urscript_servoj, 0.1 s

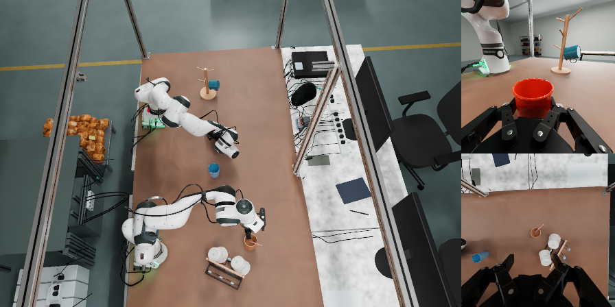R joints 0 -1 -1 -89 2 94 1, 572 -524 492, 11 2 -99, -2 -100 -2, 89. L joints -64 61 32 -87 5 76 -149, 389 370 50, -45 85 -29, 88 47 -1, 72. Camera 449 -1000 2271, 3 46 -89, 100 -6 0
servoj([0.0026, -0.0261, -0.0170, -1.5565, 0.0285, 1.6339, 0.0186]) # right
rq_move(0) # right
servoj([-1.1107, 1.0687, 0.5499, -1.5144, 0.0864, 1.3272, -2.6046]) # left
rq_move(50) # left

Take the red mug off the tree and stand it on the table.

servoj([-1.1059, 1.1444, 0.5534, -1.4277, 0.0887, 1.2715, -2.5915]) # left
rq_move(165) # left
